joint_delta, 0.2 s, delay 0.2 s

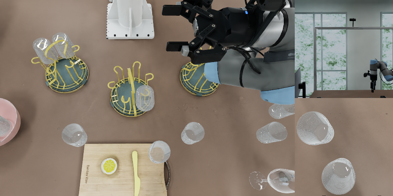R joints 79 -125 110 -59 136 49, 256 -786 173, 3 6 -100, -51 -86 -7, 79. L joints -60 -143 -68 -213 -127 -49, 565 52 542, -1 -100 0, -100 1 0, 88. Camera 834 -16 815, -40 9 -91, 7 100 7

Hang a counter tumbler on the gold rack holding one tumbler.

R465510462558486545466 L500500500500500500499
